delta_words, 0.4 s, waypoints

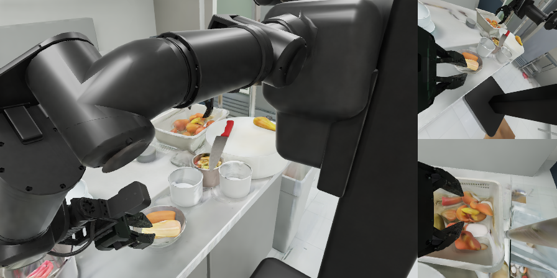R -75 584 1307, -34 91 25, 82 41 -40, 77. L -155 540 503, 39 72 57, 39 44 -81, 20. Camera 685, -1 48 87, 100 1 0

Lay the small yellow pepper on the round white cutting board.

R left 8 down 23 tipaway 1 cw 7 tipright 1 close 19 L right 0 open 1
